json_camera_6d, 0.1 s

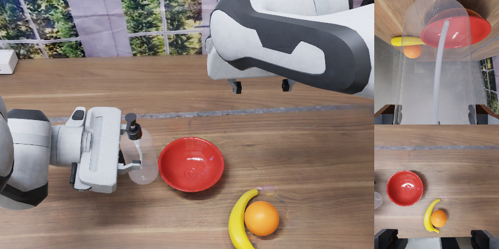R 138 -71 736, 4 66 75, 100 -5 -2, 78. L -109 53 854, 99 6 14, -5 -78 63, 66. Camera 869, 0 -64 -76
{"right": {"position": [0.138, -0.071, 0.736], "rotation": [-0.027, -0.753, 0.657, 0.999, -0.049, -0.016], "gripper": 0.078}, "left": {"position": [-0.109, 0.053, 0.854], "rotation": [-0.145, 0.625, 0.767, -0.045, -0.779, 0.626], "gripper": 0.066}}

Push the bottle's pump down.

{"right": {"position": [0.152, -0.058, 0.726], "rotation": [-0.053, -0.764, 0.643, 0.999, -0.042, 0.032], "gripper": 0.078}, "left": {"position": [-0.152, 0.089, 0.852], "rotation": [-0.169, 0.635, 0.754, -0.036, -0.768, 0.639], "gripper": 0.026}}
